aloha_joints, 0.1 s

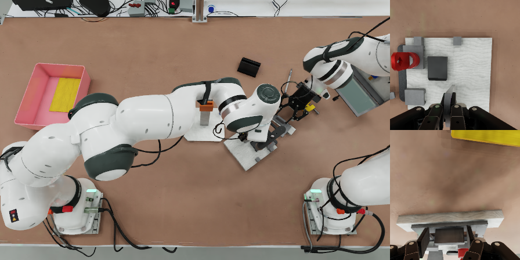R joints 2 22 2 -136 40 119 19, 347 -377 34, -47 51 -72, -73 -68 0, 58. L joints -72 48 -1 -73 -1 123 73, 230 -199 102, -3 -6 -100, -59 81 -3, 9. Camera -96 30 1036, 36 0 -93, 0 -100 0
[-1.264, 0.846, -0.014, -1.269, -0.026, 2.153, 1.269, 0.10, 0.035, 0.379, 0.029, -2.371, 0.690, 2.080, 0.340, 0.65]

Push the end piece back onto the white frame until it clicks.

[-1.265, 0.845, -0.013, -1.277, -0.026, 2.156, 1.267, 0.00, 0.035, 0.373, 0.028, -2.378, 0.688, 2.079, 0.343, 0.65]
